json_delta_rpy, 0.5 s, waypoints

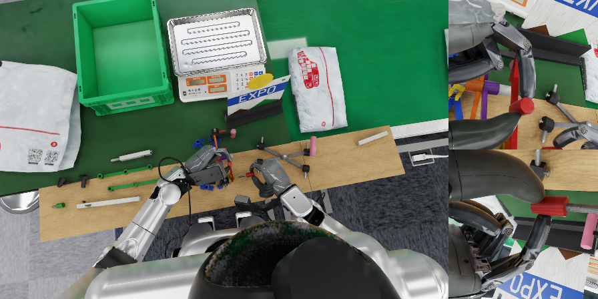R 261 -96 104, 27 24 -93, 95 6 30, 12, tips 62 144 96, 66 138 130, 26 100 80, 23 99 84, 8 124 87. L 295 -27 153, -19 -86 -47, -96 27 -12, 12, tips 37 -138 102, 22 -132 143, -11 -109 87, -17 -111 85, -26 -133 88. Camera 155 10 1008, 22 -3 -98, -13 -99 0

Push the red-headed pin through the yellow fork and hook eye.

{"right": {"position": {"x": -0.8, "y": 0.4, "z": -0.5}, "rotation": {"roll": 0.1, "pitch": 0.2, "yaw": -0.1}, "grip": 0.00, "thumb": {"thumb_x": 0.0, "thumb_y": -0.1, "thumb_z": 0.1}, "ring": {"ring_x": 0.0, "ring_y": 0.0, "ring_z": -0.1}}, "left": {"position": {"x": 0.7, "y": 0.7, "z": -11.6}, "rotation": {"roll": 0.3, "pitch": 0.0, "yaw": 0.1}, "grip": 0.00, "thumb": {"thumb_x": 0.1, "thumb_y": 0.1, "thumb_z": 0.3}, "middle": {"middle_x": 0.0, "middle_y": 0.0, "middle_z": -0.1}}}
